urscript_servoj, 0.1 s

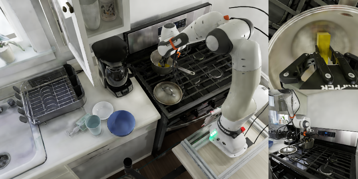R joints 0 28 0 -115 -3 143 -24, 600 5 68, -1 -2 -100, -46 89 -1, 26. Camera -188 714 1180, 51 -30 -81, -50 -86 0
servoj([0.0045, 0.4823, 0.0067, -2.0156, -0.0485, 2.4952, -0.4247])
rq_move(178)

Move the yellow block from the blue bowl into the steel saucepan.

servoj([-0.0060, 0.5161, 0.0171, -1.9858, -0.0327, 2.5094, -0.4413])
rq_move(254)
